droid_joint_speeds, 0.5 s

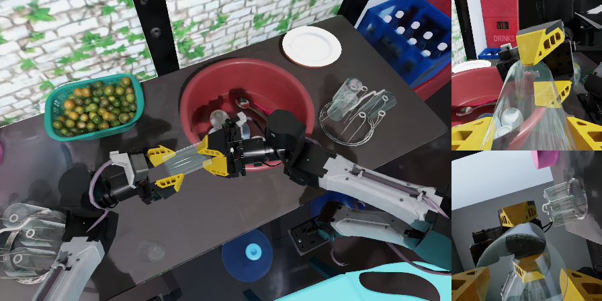R joints 29 65 42 14 -41 98, 257 -43 289, 34 93 -12, -28 -2 -96, 53. L joints -23 82 46 35 67 -1, 267 29 288, 1 -100 -1, -100 -1 2, 52. Camera 41 4 808, 37 -17 -91, -41 -91 0

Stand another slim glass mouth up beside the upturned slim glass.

[0.00, 0.00, 0.00, 0.00, 0.00, 0.01, 0.17, 0.00, 0.00, -0.02, 0.03, 0.00, 0.00, 0.51]
